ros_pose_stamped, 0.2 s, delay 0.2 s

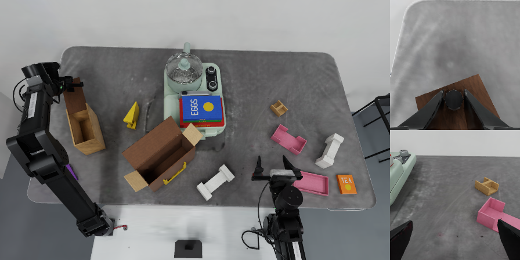R 242 -299 127, 97 2 -26, 2 -100 1, 86. L 541 503 129, 70 3 -71, 4 -100 0, 17. Camera 4 11 941, 39 -3 -92, 2 -100 4
right_pose: {position: {x: 0.2416, y: -0.2985, z: 0.1275}, orientation: {x: -0.794, y: -0.012, z: -0.608, w: 0.002}}
right_gripper: {position: 0.0860}
left_pose: {position: {x: 0.5414, y: 0.5032, z: 0.1287}, orientation: {x: -0.924, y: -0.020, z: -0.381, w: 0.011}}
left_gripper: {position: 0.0170}

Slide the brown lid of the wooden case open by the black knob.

left_pose: {position: {x: 0.5542, y: 0.5084, z: 0.1297}, orientation: {x: -0.923, y: -0.021, z: -0.383, w: 0.012}}
left_gripper: {position: 0.0000}
